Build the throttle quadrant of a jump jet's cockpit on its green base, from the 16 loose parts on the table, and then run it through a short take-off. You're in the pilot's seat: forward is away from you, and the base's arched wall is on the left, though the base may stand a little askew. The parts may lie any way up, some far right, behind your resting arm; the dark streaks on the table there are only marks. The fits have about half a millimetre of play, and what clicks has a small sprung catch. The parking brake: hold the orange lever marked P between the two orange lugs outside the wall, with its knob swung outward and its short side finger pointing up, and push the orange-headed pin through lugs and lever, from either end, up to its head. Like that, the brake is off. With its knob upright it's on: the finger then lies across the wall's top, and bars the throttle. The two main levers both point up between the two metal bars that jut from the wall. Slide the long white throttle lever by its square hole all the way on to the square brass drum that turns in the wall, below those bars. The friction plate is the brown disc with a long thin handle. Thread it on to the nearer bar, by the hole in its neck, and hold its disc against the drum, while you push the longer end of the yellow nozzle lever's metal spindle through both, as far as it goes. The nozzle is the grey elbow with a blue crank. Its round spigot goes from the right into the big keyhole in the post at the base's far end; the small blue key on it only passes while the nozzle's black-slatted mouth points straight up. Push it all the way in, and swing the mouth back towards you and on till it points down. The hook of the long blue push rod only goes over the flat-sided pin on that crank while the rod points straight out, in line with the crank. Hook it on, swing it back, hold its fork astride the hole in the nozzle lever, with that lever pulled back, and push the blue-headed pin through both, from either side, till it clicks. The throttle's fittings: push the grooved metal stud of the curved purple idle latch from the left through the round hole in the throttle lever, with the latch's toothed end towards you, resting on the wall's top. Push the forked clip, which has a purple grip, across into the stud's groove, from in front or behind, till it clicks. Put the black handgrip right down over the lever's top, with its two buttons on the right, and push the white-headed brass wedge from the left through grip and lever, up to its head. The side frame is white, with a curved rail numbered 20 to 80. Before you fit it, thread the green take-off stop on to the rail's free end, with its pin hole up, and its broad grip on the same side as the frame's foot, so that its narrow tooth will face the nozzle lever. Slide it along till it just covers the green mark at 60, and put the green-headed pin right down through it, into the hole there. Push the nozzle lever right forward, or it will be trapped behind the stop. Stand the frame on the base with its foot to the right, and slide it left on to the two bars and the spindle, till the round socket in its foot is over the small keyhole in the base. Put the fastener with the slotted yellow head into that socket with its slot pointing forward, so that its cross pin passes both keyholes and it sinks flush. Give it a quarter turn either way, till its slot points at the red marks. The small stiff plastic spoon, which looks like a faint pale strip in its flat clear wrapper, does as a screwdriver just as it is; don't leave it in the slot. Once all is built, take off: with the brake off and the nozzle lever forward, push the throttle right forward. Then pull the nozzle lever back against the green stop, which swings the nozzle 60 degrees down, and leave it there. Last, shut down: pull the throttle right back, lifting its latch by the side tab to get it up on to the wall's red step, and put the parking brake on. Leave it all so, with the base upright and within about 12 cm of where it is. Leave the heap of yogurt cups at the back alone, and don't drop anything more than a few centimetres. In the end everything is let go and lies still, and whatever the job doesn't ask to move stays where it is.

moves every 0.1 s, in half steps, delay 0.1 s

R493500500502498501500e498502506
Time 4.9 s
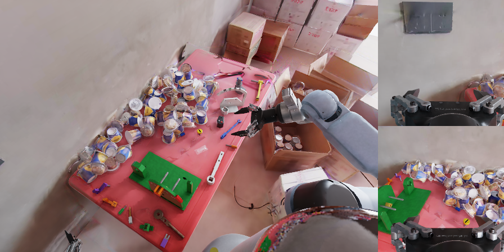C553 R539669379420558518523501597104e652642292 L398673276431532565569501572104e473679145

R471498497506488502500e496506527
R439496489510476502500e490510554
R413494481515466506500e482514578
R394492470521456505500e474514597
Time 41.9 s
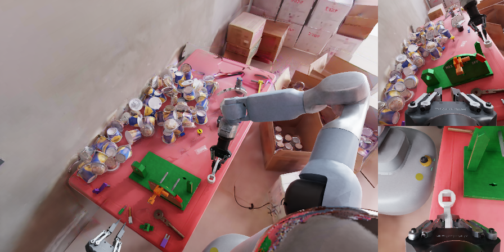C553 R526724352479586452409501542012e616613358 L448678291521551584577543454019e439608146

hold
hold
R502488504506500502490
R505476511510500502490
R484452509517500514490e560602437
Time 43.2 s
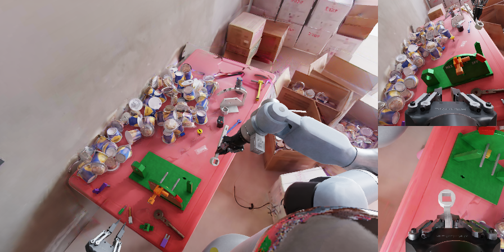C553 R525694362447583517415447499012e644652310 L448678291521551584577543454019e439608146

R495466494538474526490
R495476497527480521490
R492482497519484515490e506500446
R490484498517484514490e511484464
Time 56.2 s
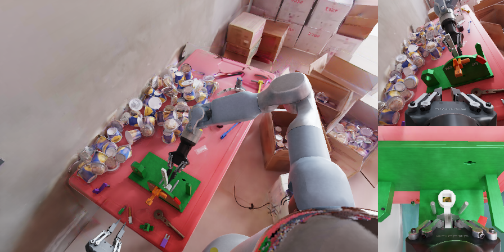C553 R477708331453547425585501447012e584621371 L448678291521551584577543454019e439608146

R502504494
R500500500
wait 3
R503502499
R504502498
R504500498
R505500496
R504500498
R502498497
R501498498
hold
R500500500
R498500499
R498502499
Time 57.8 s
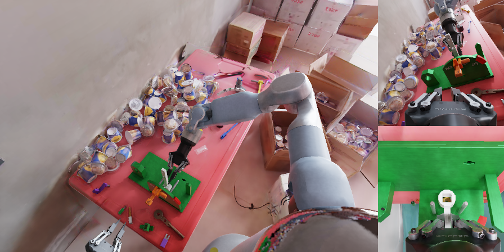C553 R477708331453547425585500447012e584621371 L448678291521551584577543454019e439608146

R498502499
R498504499
R499504497
R501504496
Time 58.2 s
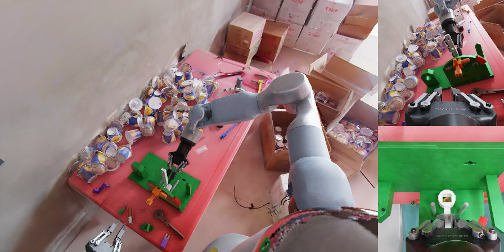C553 R477708331453547425585500447012e584621371 L448678291521551584577543454019e439608146

R502504497
R503502495e508510498
R505502493e508510498
R505500493
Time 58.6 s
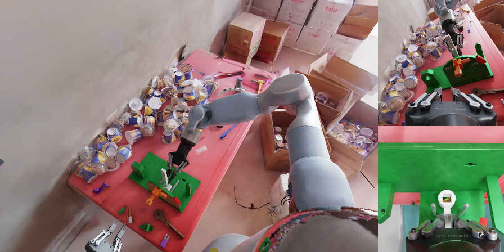C553 R477709331453547426585501447012e584622370 L448678291521551584577543454019e439608146

R506498492
R505496493
R503496492
R502494494
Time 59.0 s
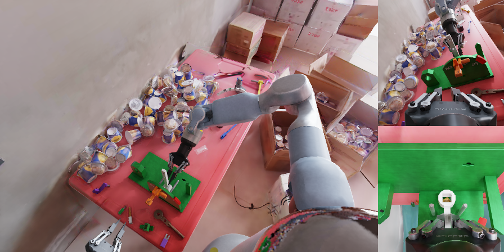C553 R477709331453547426585500447012e585622370 L448678291521551584577543454019e439608146

R502492494
R499492494
R498494496
R498494496
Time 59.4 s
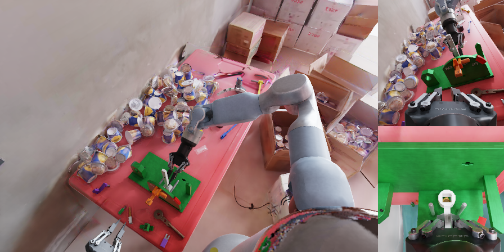C553 R477708331453548426585500447012e585622370 L448678291521551584577543454019e439608146

R495492497
R495494494
R495496494
R492496490
R490496486
R490494486
R490494483
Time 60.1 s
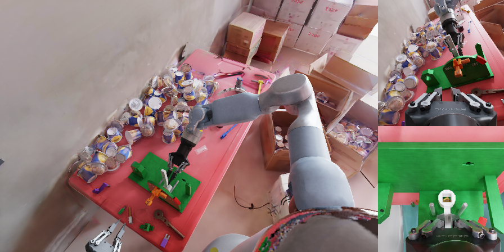C553 R477708330453548426584500446012e585622370 L448678291521551584577543454019e439608146

R491494482
R491494482
R491494482
R491494482
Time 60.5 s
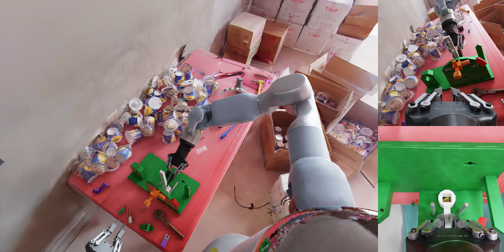C553 R476708329453548426584500446012e584622370 L448678291521551584577543454019e439608146

R492494480
R494494481
R494494481
R494494481
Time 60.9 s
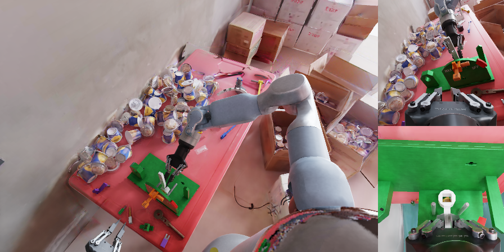C553 R475708328453548426584500446012e584622370 L448678291521551584577543454019e439608146

R492496480
R492496480
R494496481
R500500500500500500490
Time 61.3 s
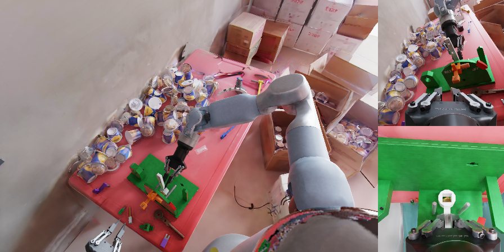C553 R474708326453548426584500446012e583622371 L448678291521551584577543454019e439608146

R500500500
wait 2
R501500498499504502490
R501500498499508502490
R504498498496508502490
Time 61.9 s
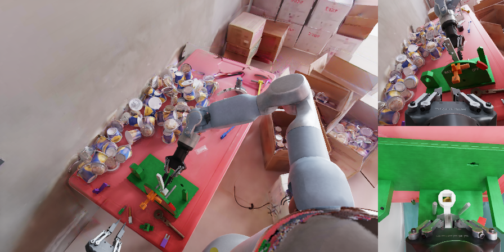C553 R473708326450547427583501444012e584622370 L448678291521551584577543454019e439608146

R505498496496506502490
R505500496497506501490
R504498498
R502498497
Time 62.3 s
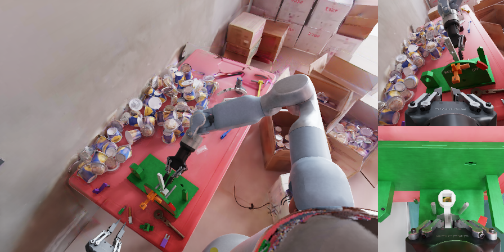C553 R474708326447546428580500441012e587622370 L448678291521551584577543454019e439608146

R501496498
R501496498
R501494498
R500496500
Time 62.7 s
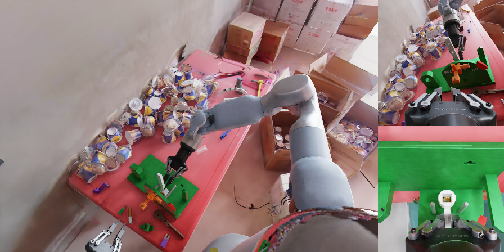C553 R474708326447546429580500440012e587622370 L448678291521551584577543454019e439608146

R498498499
R498500499
R497500501
R498502499
hold
R499504497
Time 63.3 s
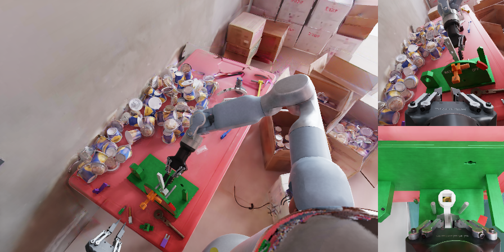C553 R473708326447546428580500441012e587622370 L448678291521551584577543454019e439608146

R499506497
R501506496
R500500500
hold
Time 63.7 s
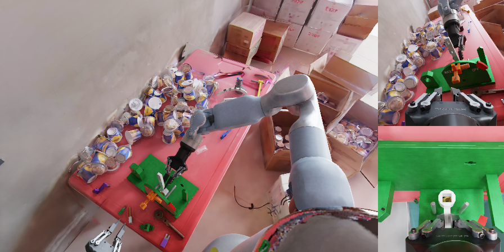C553 R473708326447545428580500441012e587622370 L448678291521551584577543454019e439608146

hold
hold
R503502499
R504504498
R504502498
R501502498
R500502500
R499500502
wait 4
R500502500
hold
R500504500
R500506500
R501506498
R502506497
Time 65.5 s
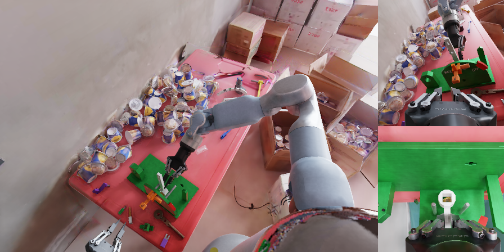C553 R473708327447545428580500440012e587622370 L448678291521551584577543454019e439608146

R503504495
R506502495
R506502495
R507502493
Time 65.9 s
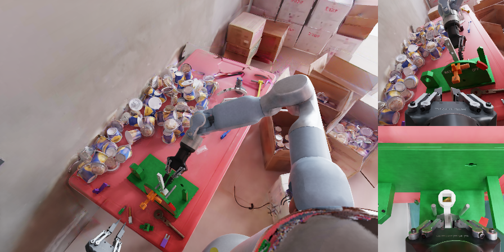C553 R473709327447546429580500440012e587622370 L448678291521551584577543454019e439608146

R507500493
R507500493
R505498493
R505496493
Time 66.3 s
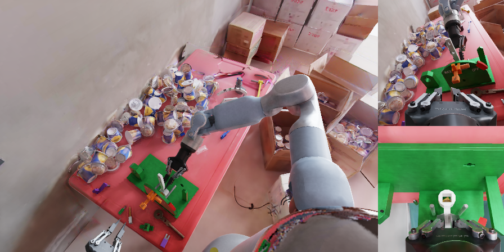C553 R474709326447546429580500440012e587622370 L448678291521551584577543454019e439608146

R505496493
R505494493
R501494496
R499494497
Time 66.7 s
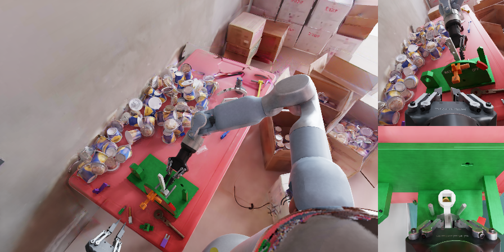C553 R474708326447546429580500440012e588622370 L448678291521551584577543454019e439608146

R499494497
R497494498
R497494498
R496492499
R496494499
R493494500
R493496500
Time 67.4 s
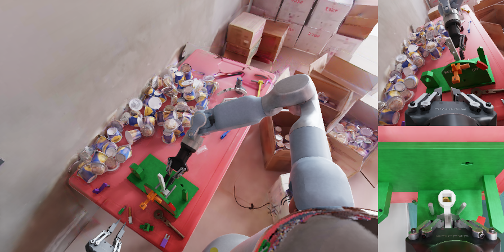C553 R474708326447546428580499441012e587622370 L448678291521551584577543454019e439608146

R493496500
R493496500
R494496498
R497498498
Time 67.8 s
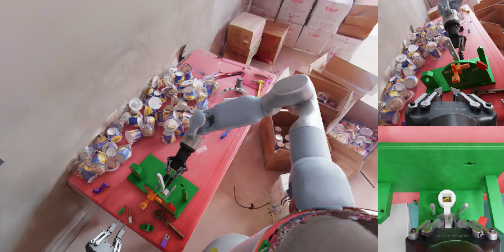C553 R474708326447546429580499441012e587622370 L448678291521551584577543454019e439608146

R497500498
R498498496
R499496494
R498494492
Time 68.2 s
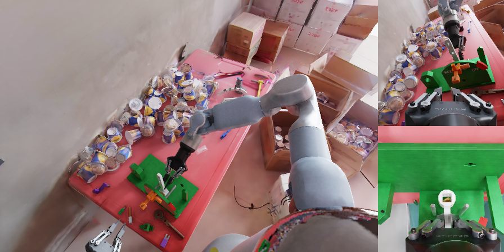C553 R473709326447546429580500440012e587622370 L448678291521551584577543454019e439608146

R500492490
R496492488
R494492484
R494492484
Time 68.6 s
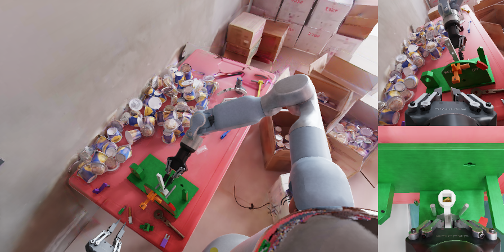C553 R473709326447546429580499440012e587622370 L448678291521551584577543454019e439608146

R493492483
R492494480
R492494480
R492494480
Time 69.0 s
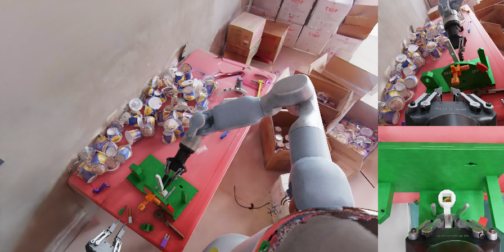C553 R472708325447546429580500440012e586622370 L448678291521551584577543454019e439608146

R494494481
R494494481
R494494481
R492494480
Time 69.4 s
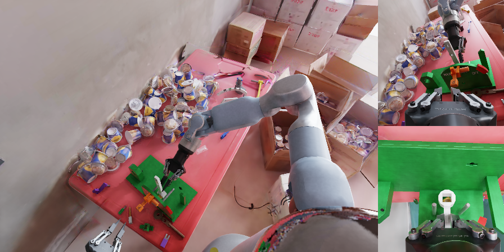C553 R471708324447546429580500440012e586622370 L448678291521551584577543454019e439608146

R494494481
R494494481
R494496481
R492496480
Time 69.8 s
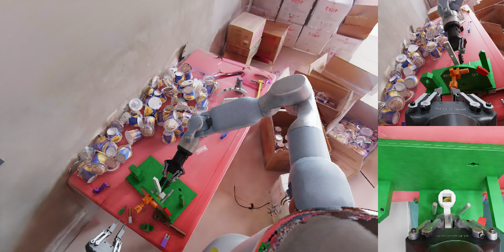C553 R470708323447546429580500440012e585623370 L448678291521551584577543454019e439608146

R495494482
R497496486
R499496487
R501496488
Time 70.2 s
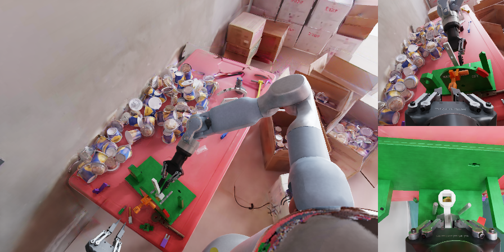C553 R470708322447546429580500440012e585623370 L448678291521551584577543454019e439608146

R501496488
R499496487
R499496487
R501496488
R506498499499500502490
R512502511500502500490
R516504511499508502490
R518508513499514502490
R518514505499512502490
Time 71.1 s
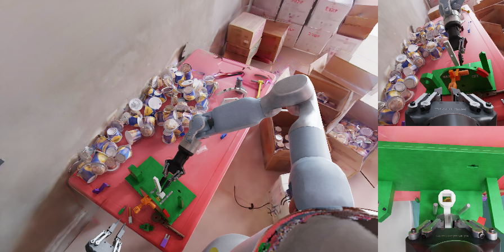C553 R471708324442545432576501435012e587623370 L448678291521551584577543454019e439608146

R513514502499506502490
R509518501
R505520503
R505514503
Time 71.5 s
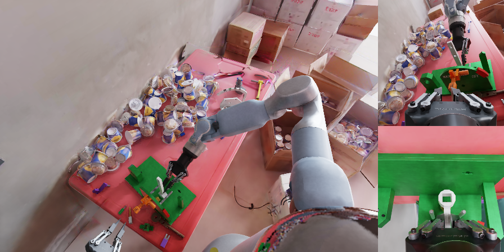C553 R473711324440544433575501433012e590623369 L448678291521551584577543454019e439608146

R503506502
R502502504
R502502504
R502502504
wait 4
R502506501
R502510501
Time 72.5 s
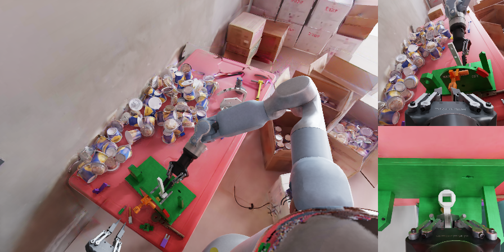C553 R473712324440544433575501434012e589623369 L448678291521551584577543454019e439608146

R500508500498502499514
R498502499498502499510
R500502500500500500508
hold
